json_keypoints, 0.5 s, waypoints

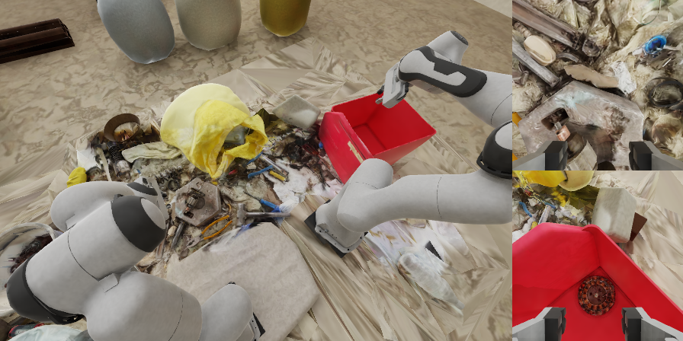R 247 -714 405, 29 18 -94, 53 -85 0, 43. L 510 259 155, -4 -38 -92, 99 -16 2, 45. Camera 35 117 1051, 35 -27 -90, -61 -79 0
{"right": {"points": [212.4, -736.3, 517.2, 230.7, -687.6, 404.5, 264.3, -740.8, 404.6]}, "left": {"points": [515.2, 304.6, 265.6, 542.1, 253.5, 155.5, 477.9, 264.1, 154.2]}}

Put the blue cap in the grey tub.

{"right": {"points": [212.4, -736.3, 517.1, 230.7, -687.7, 404.5, 264.3, -740.6, 404.6]}, "left": {"points": [571.2, 306.6, 252.0, 581.3, 265.2, 136.0, 532.6, 299.5, 134.8]}}
